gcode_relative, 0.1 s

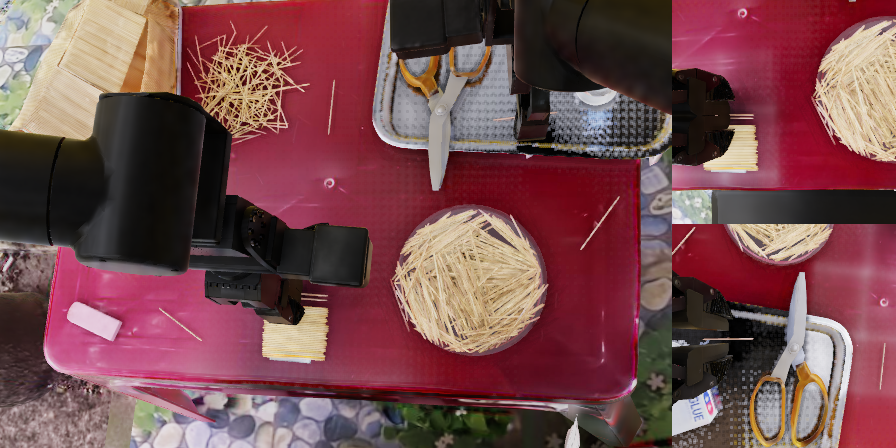R 513 -135 31, -1 16 -99, 100 9 0, 15. L 321 96 19, 0 -1 -100, -100 5 0, 1. Camera 151 -197 875, 26 27 -93, 8 -96 -26

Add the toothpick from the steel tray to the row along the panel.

T1 G91 G1 X-0.4 Y0.2 Z-3.0 A0.0 B0.0 C0.0 S14.3
T2 G91 G1 X0.0 Y0.0 Z0.0 A0.0 B0.0 C0.0 S0.0
